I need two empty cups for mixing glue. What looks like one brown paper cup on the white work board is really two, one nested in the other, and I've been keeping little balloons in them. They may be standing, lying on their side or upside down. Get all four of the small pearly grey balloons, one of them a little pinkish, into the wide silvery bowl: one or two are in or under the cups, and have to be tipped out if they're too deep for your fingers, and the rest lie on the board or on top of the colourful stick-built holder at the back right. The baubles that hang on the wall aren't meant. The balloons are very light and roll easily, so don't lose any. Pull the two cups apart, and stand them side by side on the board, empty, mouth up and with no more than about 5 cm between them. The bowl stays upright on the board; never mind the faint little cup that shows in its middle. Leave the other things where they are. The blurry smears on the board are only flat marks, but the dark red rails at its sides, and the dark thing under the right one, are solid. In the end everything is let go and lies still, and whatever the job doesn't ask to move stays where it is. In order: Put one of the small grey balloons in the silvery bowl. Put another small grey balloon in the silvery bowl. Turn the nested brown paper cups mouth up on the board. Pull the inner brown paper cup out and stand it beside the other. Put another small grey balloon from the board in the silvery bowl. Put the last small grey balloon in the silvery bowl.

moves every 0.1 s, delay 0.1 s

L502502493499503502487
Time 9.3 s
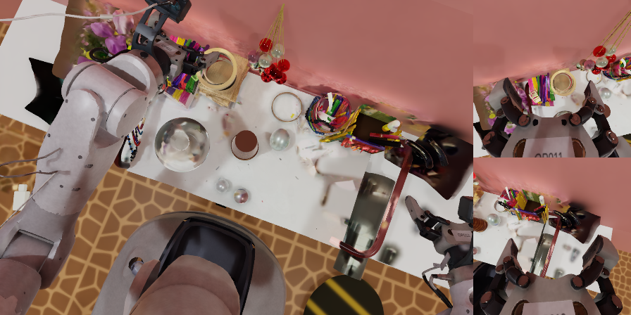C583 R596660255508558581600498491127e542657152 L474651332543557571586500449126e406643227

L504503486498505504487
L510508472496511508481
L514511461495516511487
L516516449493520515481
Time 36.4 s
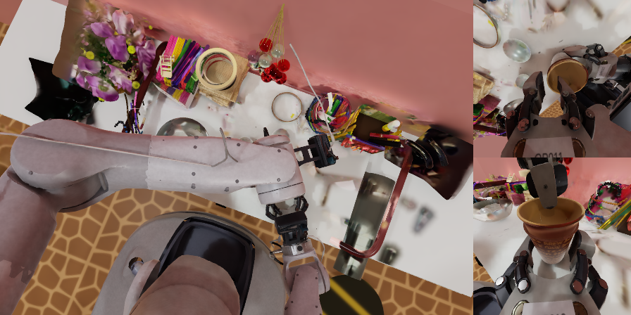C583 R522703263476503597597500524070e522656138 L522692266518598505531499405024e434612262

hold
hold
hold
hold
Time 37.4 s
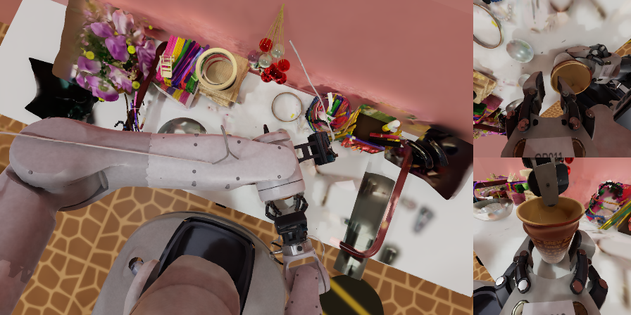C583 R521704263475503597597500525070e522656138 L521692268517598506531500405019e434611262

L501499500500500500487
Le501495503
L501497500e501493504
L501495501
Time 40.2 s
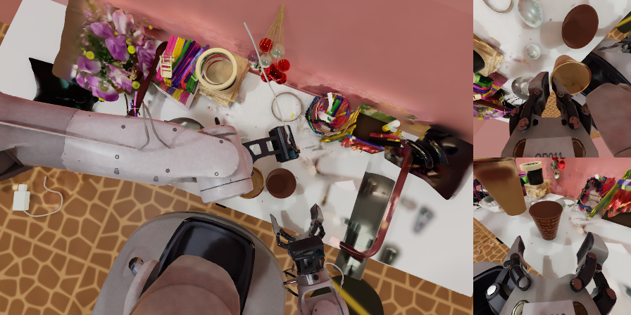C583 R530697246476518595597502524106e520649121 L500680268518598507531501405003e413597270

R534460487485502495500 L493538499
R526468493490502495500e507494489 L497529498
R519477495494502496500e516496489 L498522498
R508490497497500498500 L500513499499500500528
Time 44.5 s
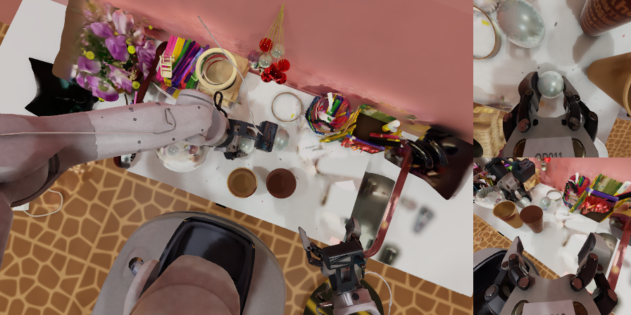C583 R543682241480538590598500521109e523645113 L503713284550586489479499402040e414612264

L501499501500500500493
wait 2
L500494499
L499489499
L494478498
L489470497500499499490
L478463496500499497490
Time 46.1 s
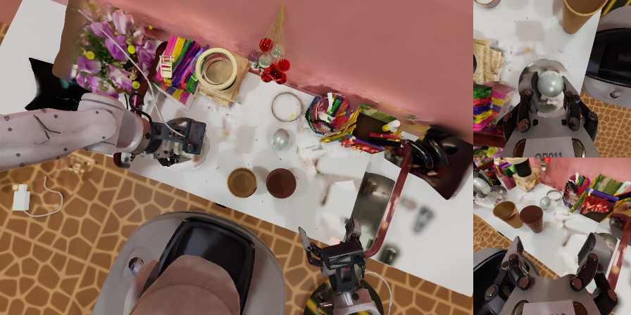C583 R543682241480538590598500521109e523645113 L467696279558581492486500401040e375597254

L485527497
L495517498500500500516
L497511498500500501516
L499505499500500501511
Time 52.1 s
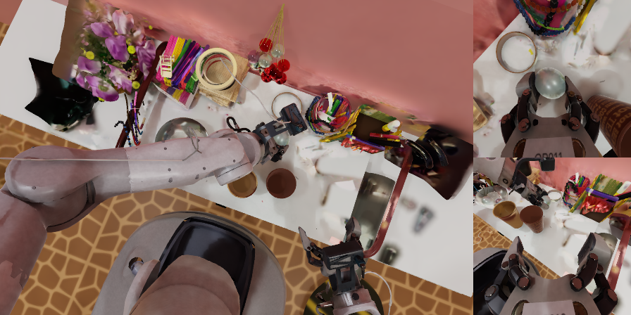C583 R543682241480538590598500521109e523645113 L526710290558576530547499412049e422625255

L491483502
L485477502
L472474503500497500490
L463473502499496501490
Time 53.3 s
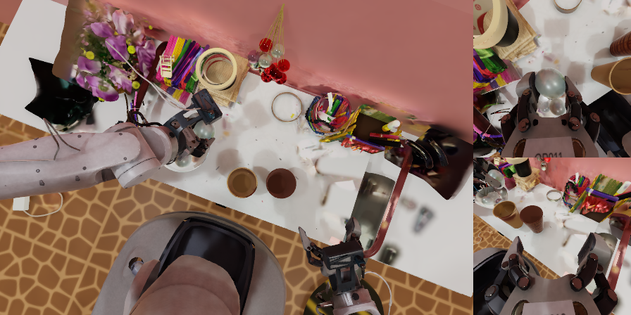C583 R543682241480538590598500521109e523645113 L475693291549580534558499419049e377609250

L465517499
L474522499
L486523498
L492523499
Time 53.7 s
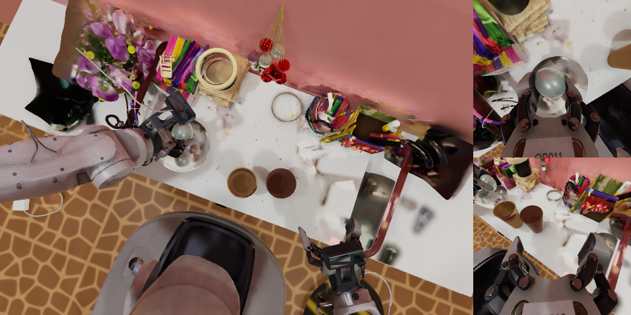C583 R543682241480538590598500521109e523645113 L463699292548581535561499420049e371606246

L499516498500499500516
L499510499500499500516
L499505500500500500511
L499503500
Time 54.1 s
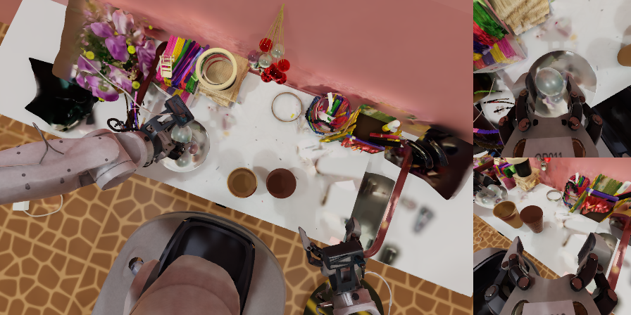C583 R543682241480538590598500521109e523645113 L462704291547581535561499421062e372608246

L499502499
hold
hold
hold
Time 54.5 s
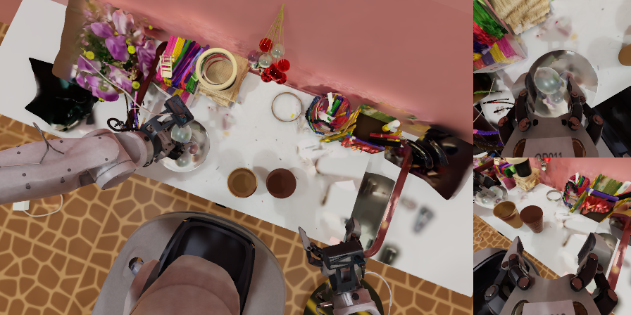C583 R543682241480538590598500521109e523645113 L462704291547581535561499421063e372607246

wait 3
L500497500
L500494500
L498484498
L497474498
L491462497500499500533
L485454495500499500533
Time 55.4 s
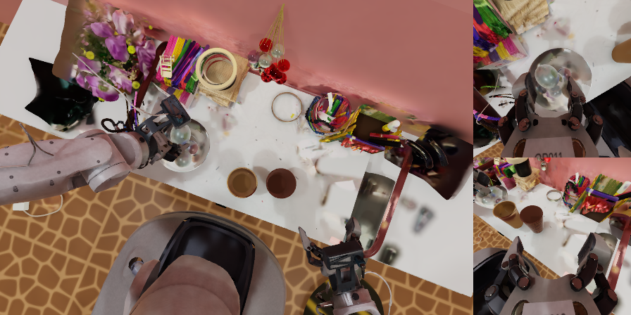C583 R543682241480538590598500521109e523645113 L460698289547581534561498421068e368603245

L476450493501500500535
L470449490501500499519
L468456490501500500510
L470462491
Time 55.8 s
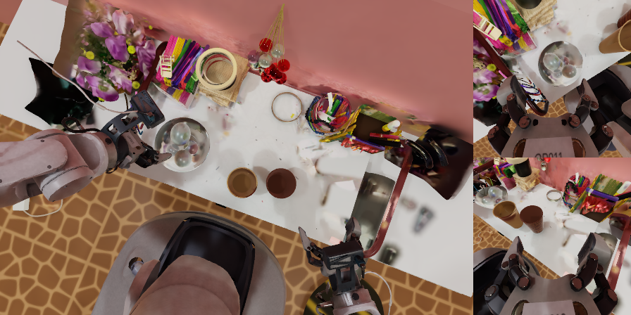C583 R543682241480538590598500521109e523645113 L449680286546582535562498421108e359587238

L479473494
L486482497
L494490499
L499495500
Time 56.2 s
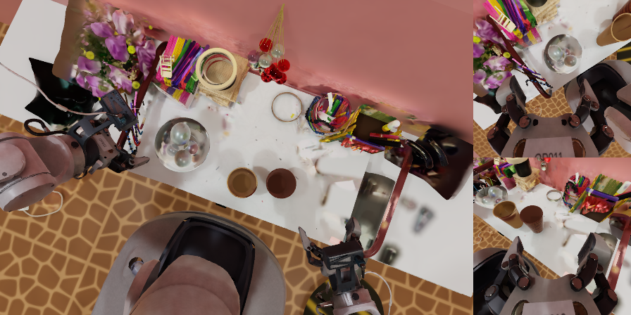C583 R543682241480538590598500521109e523645113 L441671283546582535562499421109e354575232

L502497501
L501498501
L501498501
L501498501
L501498501
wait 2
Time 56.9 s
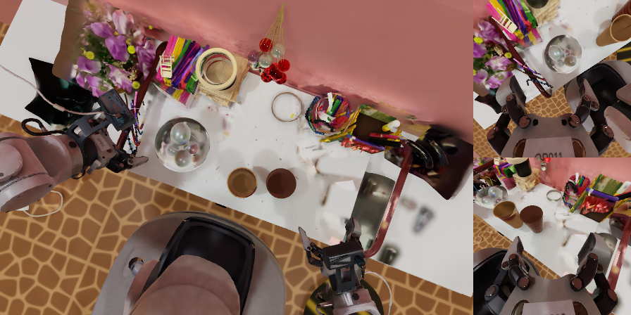C583 R543682241480538590598500521109e523645113 L441670283546581535561499421109e354575231

hold
hold
hold
hold
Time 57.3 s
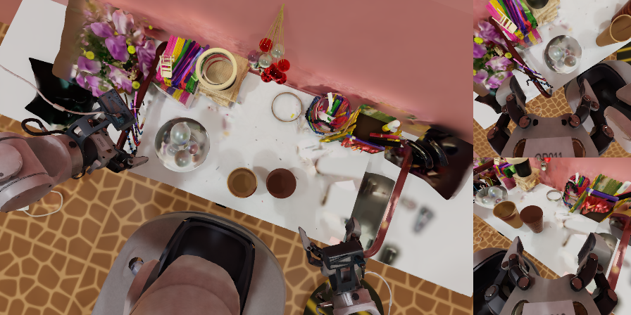C583 R543682241480538590598500521109e523645113 L441670283546581535561499421109e354575231

hold
hold
hold
hold
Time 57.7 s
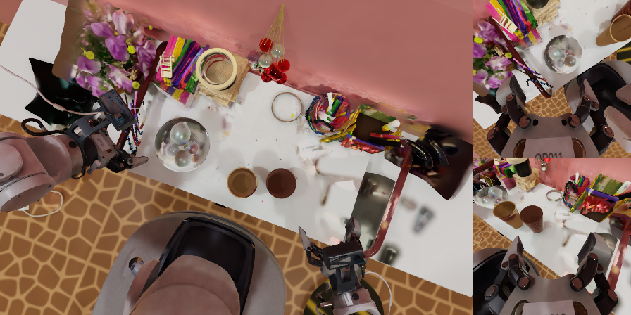C583 R543682241480538590598500521109e523645113 L441670283546581535561499421109e354575231

hold
hold
hold
hold
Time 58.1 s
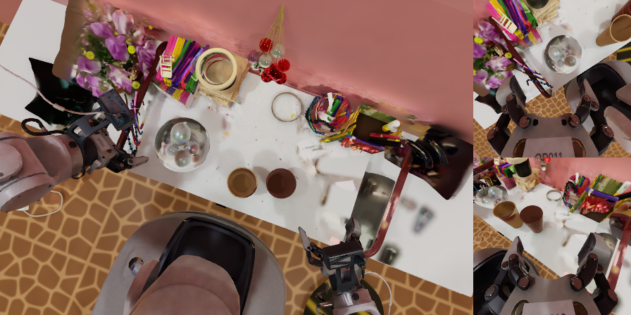C583 R543682241480538590598500521109e523645113 L441670283546581535561499421109e354575231

done
